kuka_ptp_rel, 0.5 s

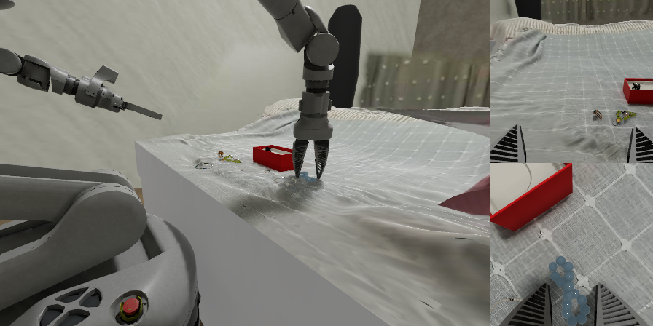R joints 35 -15 -117 -35 60 -45 48, 657 -192 18, 11 13 -98, 78 -63 1, 53. L joints 127 -3 -9 -162 -4 17 -5, 337 273 180, 92 2 -38, 1 -100 -4, 119. Camera 119 -655 221, 54 81 -24, 83 -56 0

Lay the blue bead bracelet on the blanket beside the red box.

R: PTP_REL {A1 -0.80, A2 1.69, A3 -0.11, A4 3.82, A5 -1.39, A6 0.82, A7 2.84}
R: GRIP(38.7)
